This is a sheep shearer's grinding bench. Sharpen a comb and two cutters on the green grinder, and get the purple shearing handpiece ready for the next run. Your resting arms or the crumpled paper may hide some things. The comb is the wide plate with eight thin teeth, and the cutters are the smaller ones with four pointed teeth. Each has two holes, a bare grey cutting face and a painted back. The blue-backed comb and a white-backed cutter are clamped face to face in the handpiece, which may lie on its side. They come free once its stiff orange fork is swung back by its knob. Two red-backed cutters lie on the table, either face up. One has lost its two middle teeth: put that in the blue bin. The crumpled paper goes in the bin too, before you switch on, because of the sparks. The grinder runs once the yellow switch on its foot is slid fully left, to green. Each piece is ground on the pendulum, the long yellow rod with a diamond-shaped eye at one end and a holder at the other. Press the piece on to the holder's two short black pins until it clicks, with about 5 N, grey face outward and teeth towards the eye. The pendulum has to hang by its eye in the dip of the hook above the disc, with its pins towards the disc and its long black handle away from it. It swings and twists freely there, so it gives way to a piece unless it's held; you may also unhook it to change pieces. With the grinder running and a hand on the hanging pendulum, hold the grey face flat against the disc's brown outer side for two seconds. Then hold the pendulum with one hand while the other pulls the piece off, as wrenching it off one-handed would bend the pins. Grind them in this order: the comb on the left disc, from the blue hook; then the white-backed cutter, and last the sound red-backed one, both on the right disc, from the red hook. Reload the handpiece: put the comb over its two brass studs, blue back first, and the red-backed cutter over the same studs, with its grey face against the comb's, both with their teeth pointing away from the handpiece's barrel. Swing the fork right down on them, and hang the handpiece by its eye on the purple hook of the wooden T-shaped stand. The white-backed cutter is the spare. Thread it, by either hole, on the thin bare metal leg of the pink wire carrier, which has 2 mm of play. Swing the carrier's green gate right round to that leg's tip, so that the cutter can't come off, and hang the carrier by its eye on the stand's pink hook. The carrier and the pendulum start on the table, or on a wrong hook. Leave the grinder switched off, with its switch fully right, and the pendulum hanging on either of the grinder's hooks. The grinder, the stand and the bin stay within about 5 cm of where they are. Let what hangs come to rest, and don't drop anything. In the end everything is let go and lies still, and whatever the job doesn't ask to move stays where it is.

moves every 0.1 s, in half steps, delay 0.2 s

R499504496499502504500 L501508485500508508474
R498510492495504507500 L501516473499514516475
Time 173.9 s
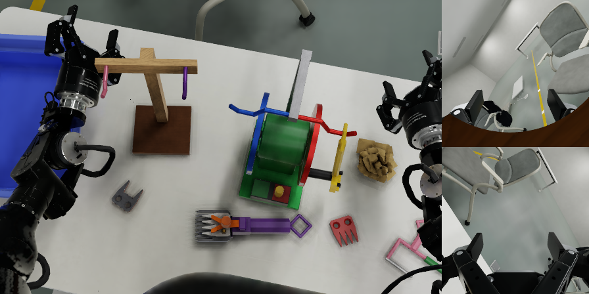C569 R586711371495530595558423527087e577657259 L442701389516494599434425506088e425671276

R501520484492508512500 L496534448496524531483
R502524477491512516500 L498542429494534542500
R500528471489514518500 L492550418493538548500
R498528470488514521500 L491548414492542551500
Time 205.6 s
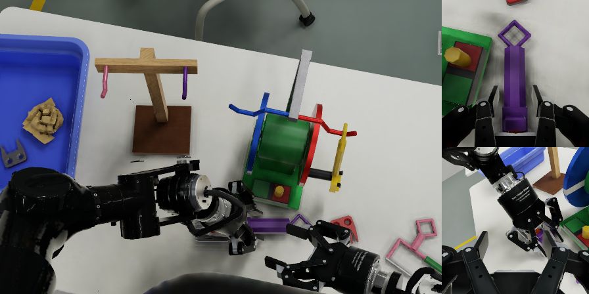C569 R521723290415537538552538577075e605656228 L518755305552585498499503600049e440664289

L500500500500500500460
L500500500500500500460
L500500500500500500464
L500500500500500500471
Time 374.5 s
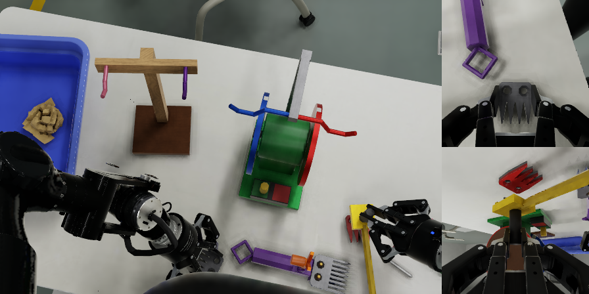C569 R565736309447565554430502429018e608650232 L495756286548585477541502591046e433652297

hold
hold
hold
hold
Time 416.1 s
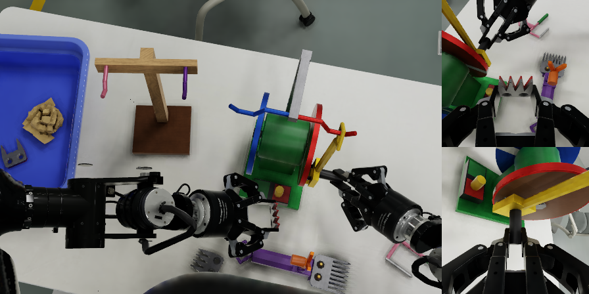C569 R555736326446553565518431570018e595664234 L522725303577562511493491599046e421656289

hold
hold
hold
R502500500500500502540
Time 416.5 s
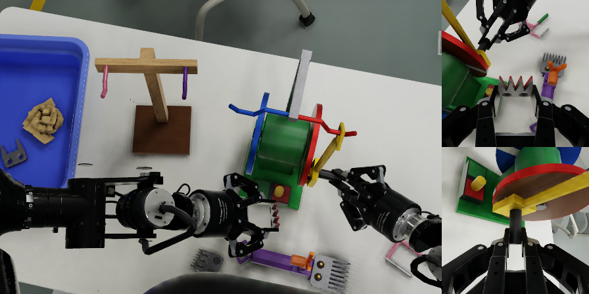C569 R554736326446554565517432571018e595664234 L522725303577562511493491599046e421656289

R502500500500500502540
R502500500502500500538
R498500500502500500518
R498500498500500500505
hold
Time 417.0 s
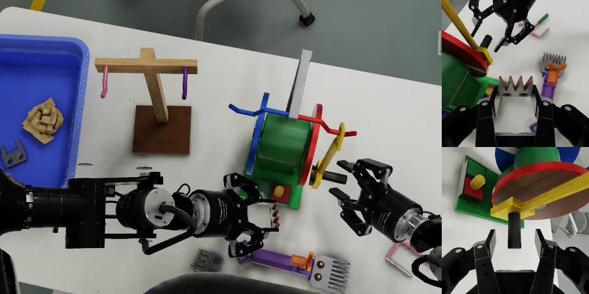C569 R555736326447553565517431570058e595664234 L522725303577562511493491599046e421656289

hold
hold
R512492487 L504496501504502499490
R522480475 L508492500510504500490
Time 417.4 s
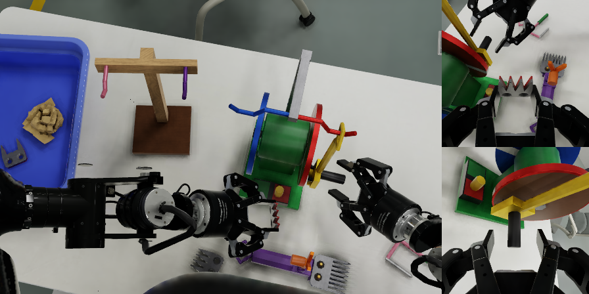C569 R554736326446553565517431570061e596663234 L522725303577562511493491599046e421655289

R536466454498498502500 L516484499516510499490
R539454441497496505500 L522480500520514498490
R520444429491486516500 L527476501524514497490
R495438424489476527500 L530472498528516498490
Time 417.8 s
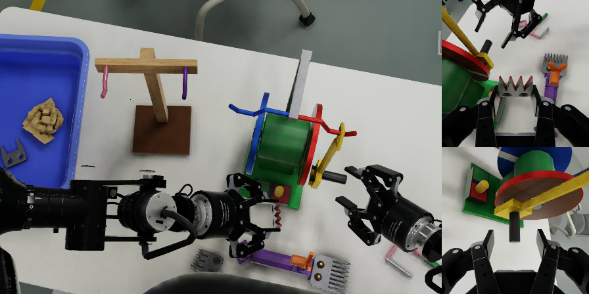C569 R558731320444552564518432571061e601660228 L523724303578561513498483598046e422655290

R479446435489474527500 L528474496526514499490
R471454445489476525500 L524476497522514498490
R456468462492478522500 L522478498522514498490
R449480478496482519500 L524476499524512497490
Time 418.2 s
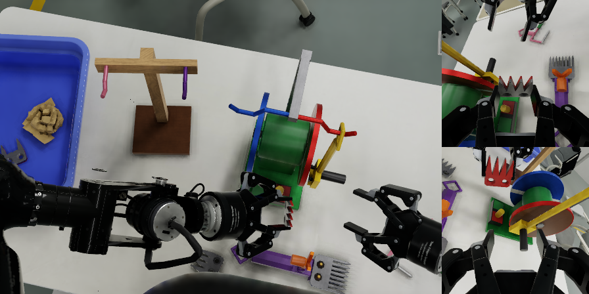C569 R554720306426545550518441579061e608654223 L528719303580558516507465593046e424654292

R451496498496490511500 L522482498518510498490
R458508513499496504500 L516486497512508500490
R470508514 L510490500508506500490
R478508511 L508492498506504499490
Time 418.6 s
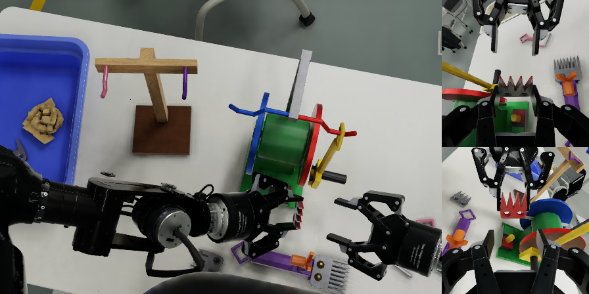C569 R545717302417538540516446583061e606655225 L531716303582555517513452587046e426653294

R489504508 L506496499
R497502505 L504496497
L504498497
hold
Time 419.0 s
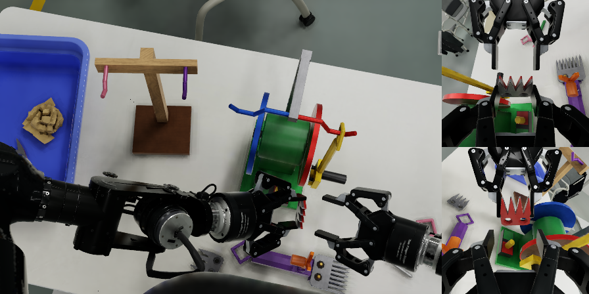C569 R541718303416537540516446583061e604657227 L532715303582554518515449585046e427652294

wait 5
R485506505
R469514510500500498500
R466512513
R470508512
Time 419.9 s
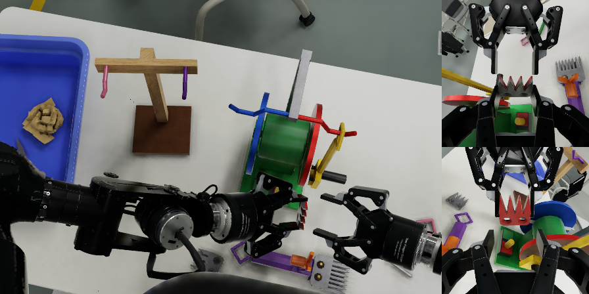C569 R539719304417538540515446583061e603658228 L532715302582554517515449585046e427653294

R480506510
R487506505500500498500
R495504503
R496498501
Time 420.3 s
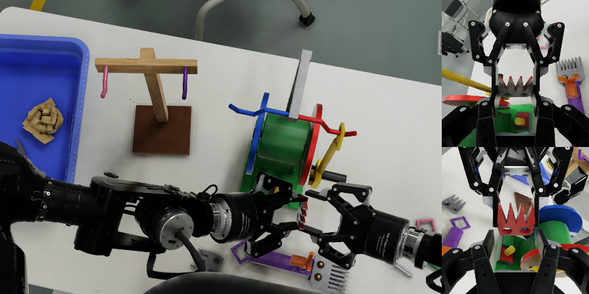C569 R534721306417538540515446583061e601660230 L532715302582554518515449585046e427653294

R498496500
hold
hold
R500500500500500500460
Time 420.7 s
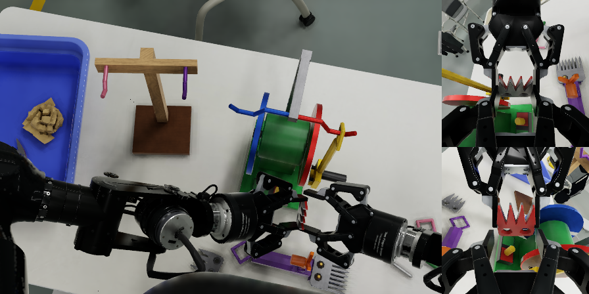C569 R534721306417539540515446583061e601660231 L532715302582554518515449585046e427653294

R500500500500500500460
R500500500500500500460
R500500498500500500460
R500500498500500500460
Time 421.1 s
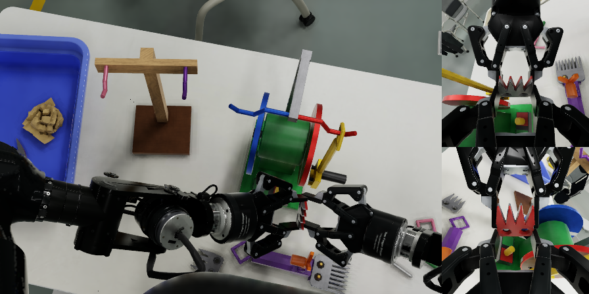C569 R534721307417539540515446583046e601660231 L532715302582554517515449585046e427653294

R500500500500500500460
hold
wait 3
L500500500500500500516
L500500500500500500516
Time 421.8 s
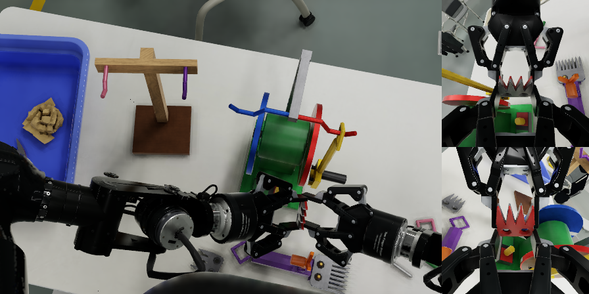C569 R534721307417539540515446583046e601660231 L532715302582554518515449585046e427653294

L500500500500500500514
hold
hold
hold
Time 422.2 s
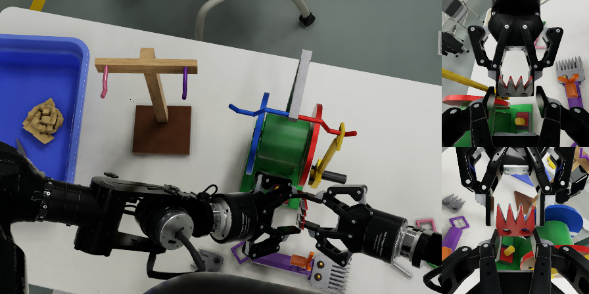C569 R534721307417539540515446583046e601660231 L532715302582554518515449585060e427652294

hold
L483488497
R500502500502498498490 L464476493
R496510503511486485490 L453468491
R495518505519478474490 L451466491
R495522513528470466490 L473480495
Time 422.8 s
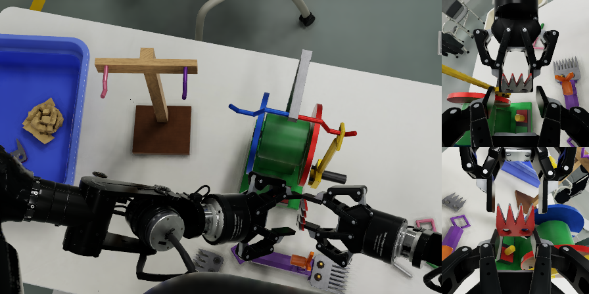C569 R534722306417541539511445582046e600660231 L528711301583553517515449585060e423650294

R496526513533466461490 L490496502
R499526516535464460490
R501526516535464462490
R505526515536464464490
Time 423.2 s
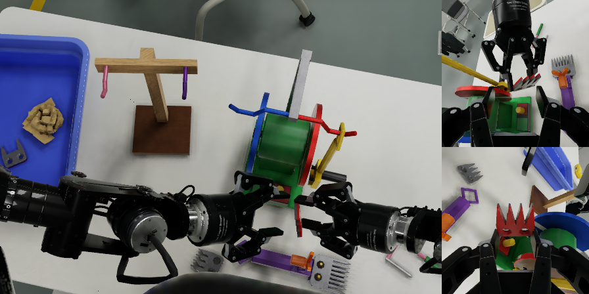C569 R534728308422555530477431568046e599658237 L524708300583554518515449585060e419647293

R505526515536462464490
R513524514536462464490
R515520513536460466490
R526514507534458467490
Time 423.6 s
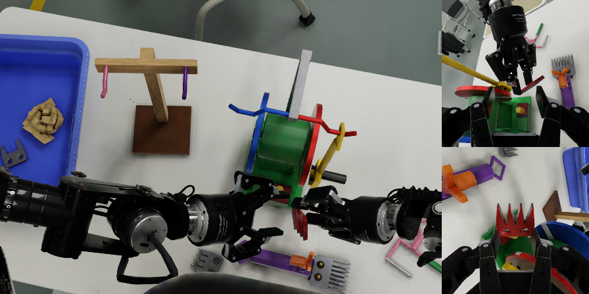C569 R536734310432569526442428538046e597657243 L524708300582554518515449585060e419647293

R534506505534458469490
R540500498534456469490
R543498491533454469490
R539494480531452473490
